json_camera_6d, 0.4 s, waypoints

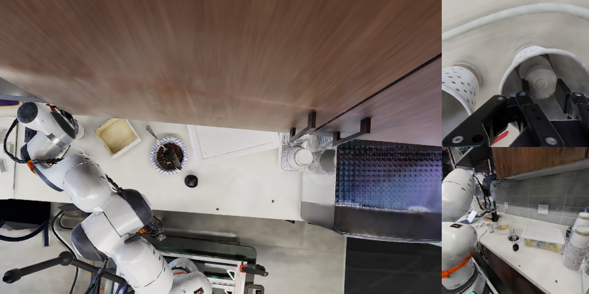R -583 -69 1479, -1 11 99, 4 -99 11, 30. Camera 1560, 1 -11 -99
{"arm": {"position": [-0.583, -0.069, 1.479], "rotation": [-0.999, -0.039, -0.008, 0.038, -0.993, 0.113], "gripper": 0.030}}

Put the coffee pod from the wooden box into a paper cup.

{"arm": {"position": [-0.584, -0.068, 1.479], "rotation": [-0.999, -0.043, -0.006, 0.042, -0.993, 0.111], "gripper": 0.004}}
